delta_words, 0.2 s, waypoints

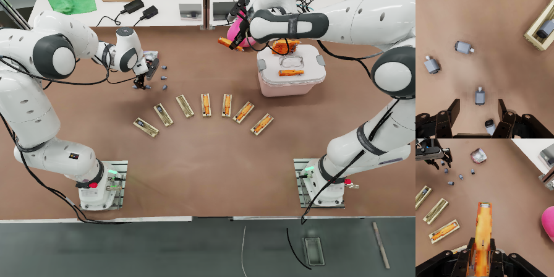R 122 765 779, -37 91 18, 49 3 87, 24. L -344 1014 745, 0 100 -1, -33 -1 -94, 62. Camera 1052, 0 93 38, 100 0 0

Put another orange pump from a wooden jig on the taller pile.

R right 91 up 17 away 23 tipaway 1 ccw 11 close 24 L right 3 down 17 tipaway 0 open 1
